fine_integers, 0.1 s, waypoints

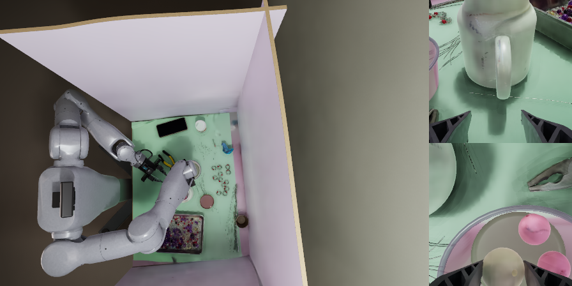R 395 70 51, -1 0 -100, -33 94 0, 26. L 259 52 61, 65 -55 -53, -65 -76 0, 35. Camera 536 47 1418, 0 13 -99, 100 -5 -1
39506,7044,5085,5325,-30885,55,2571,25922,5169,6090,23328,-8563,13025,3516

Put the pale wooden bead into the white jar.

39037,4779,12731,5480,-30944,-54,0,25915,5142,6108,23357,-8564,13036,3602
